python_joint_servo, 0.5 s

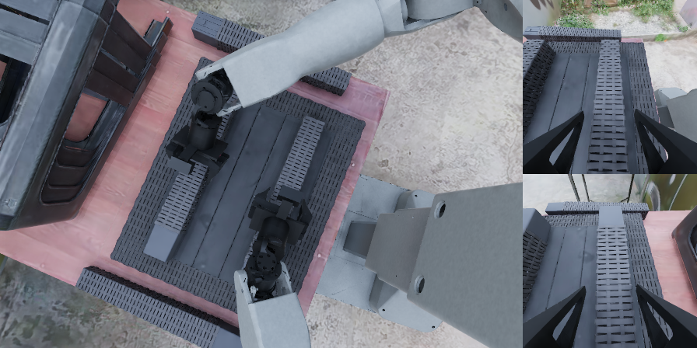R joints -38 -36 62 83 -19 -20 46, 578 -5 151, 7 72 -69, 100 -9 1, 77. L joints 25 48 -65 -112 16 26 37, 364 -16 160, -3 -72 -69, -100 5 -1, 77. Camera 397 37 967, 4 -11 -99, -95 -32 -1
right.servo_j([-0.662, -0.631, 1.076, 1.455, -0.339, -0.352, 0.811])
right.gripper.move(0.077)
left.servo_j([0.440, 0.830, -1.138, -1.959, 0.285, 0.462, 0.654])
left.gripper.move(0.077)

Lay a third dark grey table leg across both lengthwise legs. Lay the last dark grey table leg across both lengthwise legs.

right.servo_j([-0.518, -0.768, 0.945, 1.606, -0.444, -0.423, 0.595])
right.gripper.move(0.078)
left.servo_j([0.331, 0.938, -1.004, -1.986, 0.416, 0.469, 0.467])
left.gripper.move(0.078)
